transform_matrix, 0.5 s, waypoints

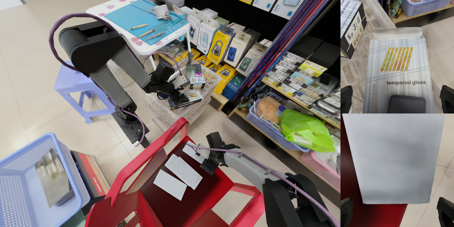R 207 -8 305, 0 1 -100, 97 23 0, 88. L 305 327 501, 68 -41 -61, -43 -90 12, 88. Camera -20 62 1044, 30 36 -88, 76 -65 0
right matrix: -0.229 0.973 0.003 0.207 0.973 0.229 0.007 -0.008 0.006 0.005 -1.000 0.305; gripper: 0.088
left matrix: 0.592 -0.429 0.682 0.305 -0.178 -0.895 -0.408 0.327 0.786 0.120 -0.607 0.501; gripper: 0.088

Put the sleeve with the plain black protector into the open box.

right matrix: -0.228 0.974 0.002 0.210 0.974 0.228 -0.008 -0.009 -0.008 0.000 -1.000 0.288; gripper: 0.089
left matrix: 0.607 -0.418 0.676 0.302 -0.160 -0.897 -0.412 0.322 0.778 0.142 -0.612 0.465; gripper: 0.089
